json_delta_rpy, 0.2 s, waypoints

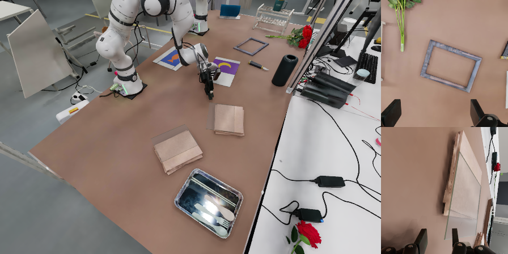R 539 -361 39, 62 -65 -44, 32 -30 90, 36. L 594 511 484, 1 0 -100, 9 -100 0, 88. Camera 819 -1102 767, -30 51 -80, 87 50 -1

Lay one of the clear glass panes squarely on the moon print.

{"right": {"position": {"x": 8.2, "y": -0.9, "z": -2.0}, "rotation": {"roll": -0.5, "pitch": -2.1, "yaw": 0.6}}, "left": {"grip": 1.00}}
